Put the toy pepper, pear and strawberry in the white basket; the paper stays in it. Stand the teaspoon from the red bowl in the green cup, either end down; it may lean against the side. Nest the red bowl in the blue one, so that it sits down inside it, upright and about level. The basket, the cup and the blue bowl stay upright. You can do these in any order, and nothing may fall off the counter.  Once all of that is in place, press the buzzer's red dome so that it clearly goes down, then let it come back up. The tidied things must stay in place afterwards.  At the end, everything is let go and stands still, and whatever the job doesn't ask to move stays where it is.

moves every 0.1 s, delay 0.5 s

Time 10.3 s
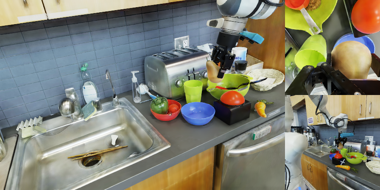C525 R566576438476597501503502400067e622459339

R544499529497505493490
R545499530497504493490
R545499531497504493490
R545499530497504493490
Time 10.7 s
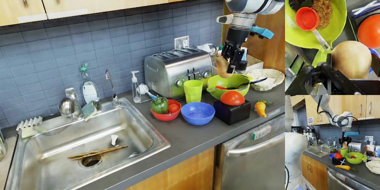C525 R579575445478597502497501400067e623459340

R545499530497505493490
R546499530497505493490
R545499530497504493490
R546499530497504493490
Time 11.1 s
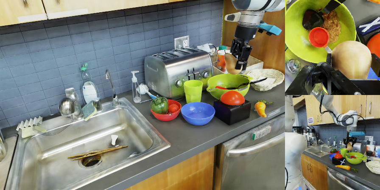C525 R591575452481598502491500400067e622460344

R546499531497505493490
R545498530497505494490
R545499530497505494490
R545499531497505494490
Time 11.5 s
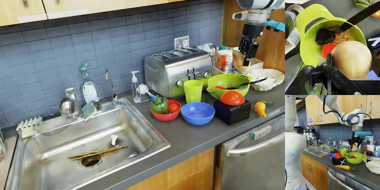C525 R603575459484599503485500401067e621462349

R543500530497505494490
R542505531497505495490
R541509531497505495490
R539513530496505496490
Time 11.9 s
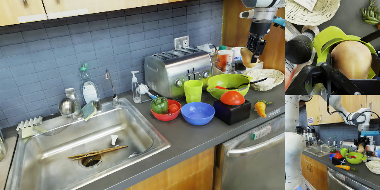C525 R616575467488599503480501402067e620464354

R536522527496505495490
R532529525497506495490
R527533522497505495490
R520539519498505496490
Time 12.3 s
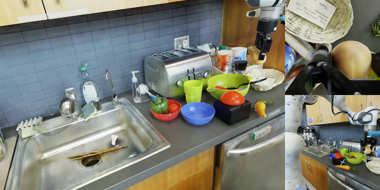C525 R628576474492600503475501403067e619467361

R514542517499505496490
R510542515499504496490
R506531512499503497490
R504525511
